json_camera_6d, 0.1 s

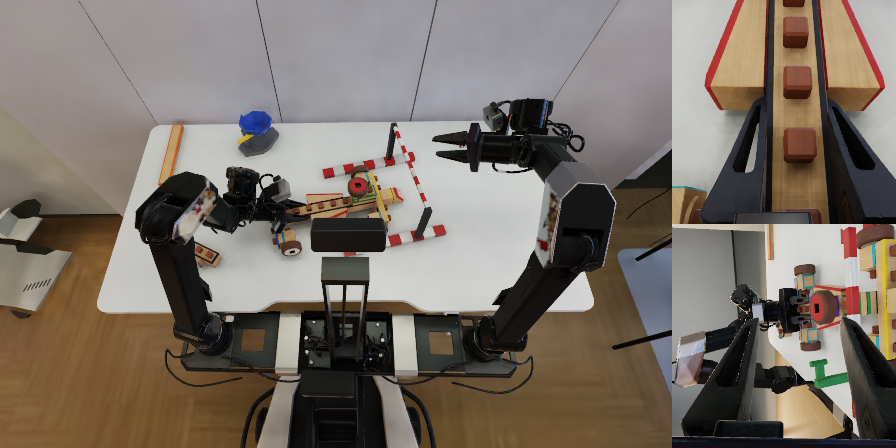R 233 -172 810, -86 -15 49, 38 46 80, 49. L -84 -32 952, 87 3 49, 22 86 -46, 31. Camera 859, -2 -47 -88
{"right": {"position": [0.233, -0.172, 0.810], "rotation": [0.348, -0.877, 0.332, 0.382, 0.456, 0.803], "gripper": 0.049}, "left": {"position": [-0.084, -0.032, 0.952], "rotation": [0.434, -0.507, -0.745, 0.224, 0.861, -0.456], "gripper": 0.031}}

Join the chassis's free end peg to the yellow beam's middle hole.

{"right": {"position": [0.233, -0.172, 0.810], "rotation": [0.347, -0.877, 0.331, 0.382, 0.455, 0.804], "gripper": 0.048}, "left": {"position": [-0.085, -0.031, 0.954], "rotation": [0.436, -0.510, -0.741, 0.226, 0.859, -0.459], "gripper": 0.049}}
